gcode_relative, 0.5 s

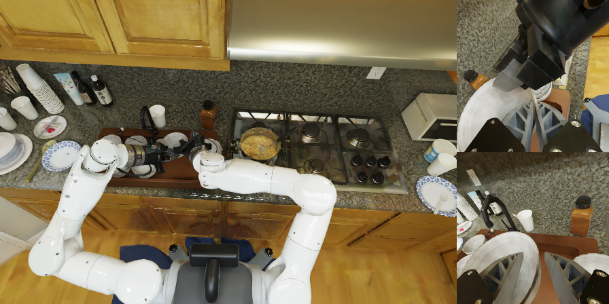R 536 142 287, 77 42 -48, 33 -91 -25, 26. L 473 168 276, 46 -66 -60, -89 -34 -31, 3. Camera -81 -24 1113, 56 -1 -83, 2 -100 2

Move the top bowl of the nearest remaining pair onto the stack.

T1 G91 G1 X1.2 Y0.4 Z-2.7 A0.1 B-0.3 C0.1 S0.0
T2 G91 G1 X-0.5 Y-0.3 Z-0.5 A0.0 B0.0 C0.0 S0.0
